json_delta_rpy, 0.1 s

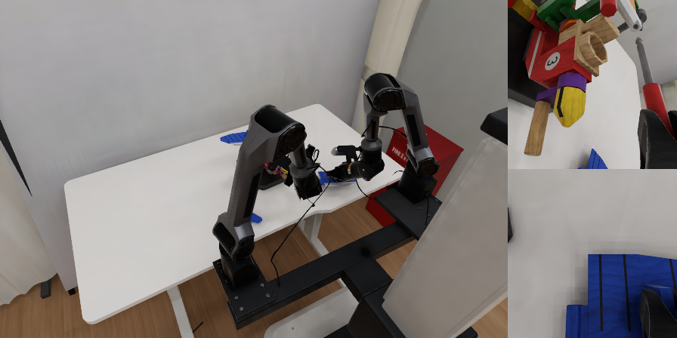R 210 -193 38, 65 -5 -76, -25 -96 -14, 8. L 226 -10 185, 85 -40 -36, 6 -59 80, 11. Camera -392 449 840, 66 -33 -68, -45 -89 0

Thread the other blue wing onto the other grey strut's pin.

{"right": {"grip": 0.00}, "left": {"position": {"x": 0.9, "y": 1.1, "z": -0.4}, "rotation": {"roll": 1.2, "pitch": -0.4, "yaw": 0.3}, "grip": 0.00}}
